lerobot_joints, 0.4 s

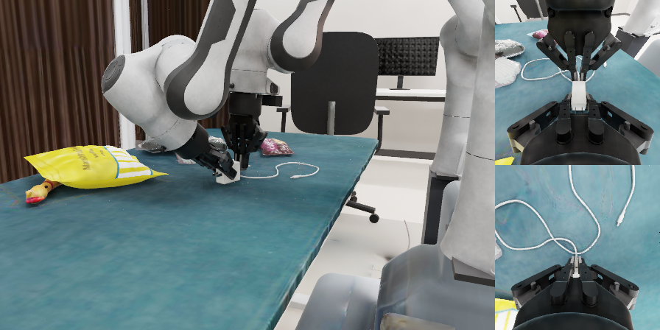R joints 20 23 9 -131 2 158 90, 479 20 40, 3 10 -99, -94 34 1, 7. L joints -6 35 3 -116 -57 116 104, 497 70 27, -27 -71 -65, -94 35 1, 25. Camera 124 833 244, 37 -90 -23, -92 -39 0
{"right_j1.pos": 19.7, "right_j2.pos": 22.8, "right_j3.pos": 8.6, "right_j4.pos": -130.8, "right_j5.pos": 2.2, "right_j6.pos": 157.7, "right_j7.pos": 90.4, "right_grip.pos": 8, "left_j1.pos": -6.4, "left_j2.pos": 35.0, "left_j3.pos": 3.4, "left_j4.pos": -115.8, "left_j5.pos": -56.5, "left_j6.pos": 115.6, "left_j7.pos": 104.2, "left_grip.pos": 30}

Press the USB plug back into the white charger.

{"right_j1.pos": 17.9, "right_j2.pos": 22.3, "right_j3.pos": 10.1, "right_j4.pos": -132.3, "right_j5.pos": 3.9, "right_j6.pos": 159.9, "right_j7.pos": 88.0, "right_grip.pos": 55, "left_j1.pos": -6.3, "left_j2.pos": 34.7, "left_j3.pos": 3.0, "left_j4.pos": -116.2, "left_j5.pos": -56.5, "left_j6.pos": 115.8, "left_j7.pos": 104.2, "left_grip.pos": 59}
